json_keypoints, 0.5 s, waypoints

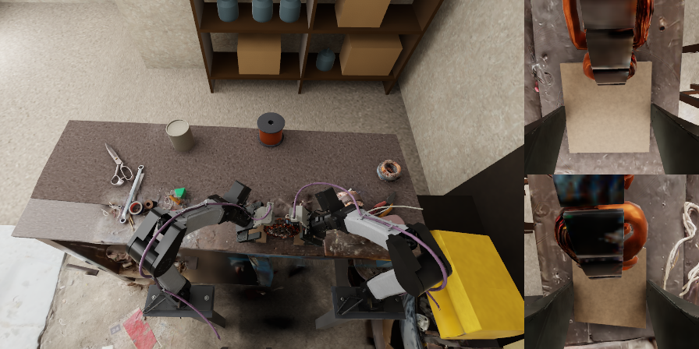R 218 -118 25, 4 63 -78, 100 -9 -2, 66. L 233 70 29, -4 -63 -78, -100 6 1, 80. Camera -141 23 995, 54 2 -84, 1 -100 -2
{"right": {"points": [213.5, -193.2, 118.8, 175.4, -114.1, 26.3, 261.5, -121.8, 24.6]}, "left": {"points": [237.9, 145.0, 122.1, 182.5, 72.4, 29.5, 282.6, 66.8, 28.3]}}

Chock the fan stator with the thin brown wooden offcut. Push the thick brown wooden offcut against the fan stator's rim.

{"right": {"points": [213.5, -193.3, 118.8, 180.9, -114.7, 26.3, 255.8, -121.4, 24.8]}, "left": {"points": [236.0, 142.3, 119.3, 185.6, 69.6, 26.4, 276.0, 64.8, 25.2]}}
